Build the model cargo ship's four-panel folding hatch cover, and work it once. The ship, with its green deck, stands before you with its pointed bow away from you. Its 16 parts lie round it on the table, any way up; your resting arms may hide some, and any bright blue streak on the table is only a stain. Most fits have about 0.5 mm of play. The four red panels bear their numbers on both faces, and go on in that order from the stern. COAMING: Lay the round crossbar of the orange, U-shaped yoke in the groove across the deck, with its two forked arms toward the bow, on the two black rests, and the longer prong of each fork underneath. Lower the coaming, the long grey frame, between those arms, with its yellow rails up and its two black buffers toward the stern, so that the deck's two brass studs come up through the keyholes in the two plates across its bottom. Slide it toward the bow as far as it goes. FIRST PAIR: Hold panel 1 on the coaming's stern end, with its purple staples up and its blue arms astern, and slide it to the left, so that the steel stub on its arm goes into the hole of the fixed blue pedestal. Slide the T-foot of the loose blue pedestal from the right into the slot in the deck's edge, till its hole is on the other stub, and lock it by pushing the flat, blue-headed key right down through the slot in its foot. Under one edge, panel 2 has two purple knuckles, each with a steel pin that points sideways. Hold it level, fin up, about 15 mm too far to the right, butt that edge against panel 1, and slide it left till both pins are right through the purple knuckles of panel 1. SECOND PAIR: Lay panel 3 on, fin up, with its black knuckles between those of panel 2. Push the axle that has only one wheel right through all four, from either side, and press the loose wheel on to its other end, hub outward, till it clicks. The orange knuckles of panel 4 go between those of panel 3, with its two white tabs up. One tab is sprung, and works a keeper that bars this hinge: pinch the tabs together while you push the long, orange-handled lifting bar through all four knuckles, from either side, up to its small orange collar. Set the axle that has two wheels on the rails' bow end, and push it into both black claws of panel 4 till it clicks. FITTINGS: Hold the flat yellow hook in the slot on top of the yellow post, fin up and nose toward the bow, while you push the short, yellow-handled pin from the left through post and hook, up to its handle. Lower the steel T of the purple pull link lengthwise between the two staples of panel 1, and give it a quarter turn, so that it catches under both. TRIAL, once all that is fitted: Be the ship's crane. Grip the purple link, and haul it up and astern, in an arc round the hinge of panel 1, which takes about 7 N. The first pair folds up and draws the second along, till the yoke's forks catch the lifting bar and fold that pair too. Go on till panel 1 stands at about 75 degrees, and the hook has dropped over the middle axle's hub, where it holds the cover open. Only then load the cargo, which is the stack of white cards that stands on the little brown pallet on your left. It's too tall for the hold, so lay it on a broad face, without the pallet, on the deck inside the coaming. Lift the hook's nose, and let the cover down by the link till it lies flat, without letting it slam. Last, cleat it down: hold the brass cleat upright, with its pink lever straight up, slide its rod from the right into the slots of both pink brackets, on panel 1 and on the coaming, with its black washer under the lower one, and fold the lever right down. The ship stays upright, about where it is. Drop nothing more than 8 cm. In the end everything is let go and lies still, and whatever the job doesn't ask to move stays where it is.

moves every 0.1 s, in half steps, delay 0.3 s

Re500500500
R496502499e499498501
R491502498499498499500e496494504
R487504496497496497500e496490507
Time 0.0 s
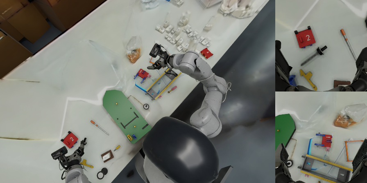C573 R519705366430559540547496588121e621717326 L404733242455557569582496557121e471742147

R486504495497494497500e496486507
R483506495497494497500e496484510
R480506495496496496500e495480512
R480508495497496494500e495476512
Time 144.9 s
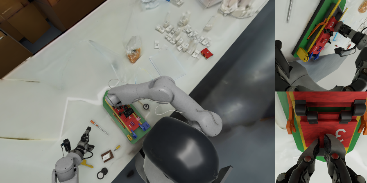C573 R464777308499600500422499437008e531666304 L427738258515576563501436577119e447657149

R504500493
R503500494
hold
hold
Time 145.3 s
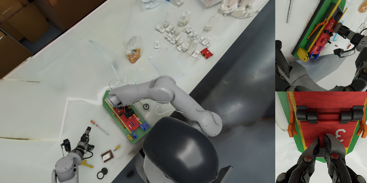C573 R465777307499600500422499437008e531665304 L427738258515576563501436577119e447657149

hold
R500500497500502500519
R500502500500500500519
R500502500500498500514
hold
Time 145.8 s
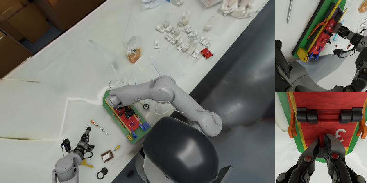C573 R466777307499600500422499437009e531665304 L427738258515576563501436577119e447657149

R499486501
R499472501
R497458503
R499452501
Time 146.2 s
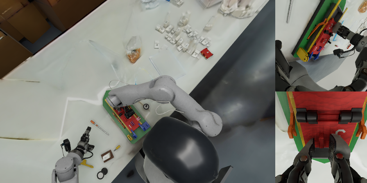C573 R466777306499600499422499437025e531664304 L427738258515576563501436577119e447657149

R497458503
R497466503
R499482501e501486487
R499494501e498492487
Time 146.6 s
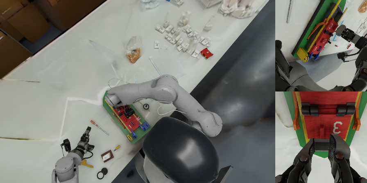C573 R466769307500600499422499437025e533660303 L427738258515576563501436577119e447657149

hold
hold
hold
hold
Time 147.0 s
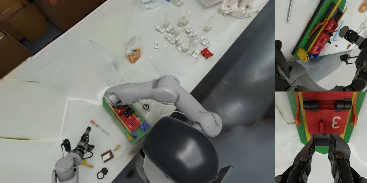C573 R465766307499600500422499437025e533658302 L427738258515576563501436577119e447657149

L494510495500508506495
L487518491502516510495
L475534480501530520493
L466546472501540525493
L460556466500546530493
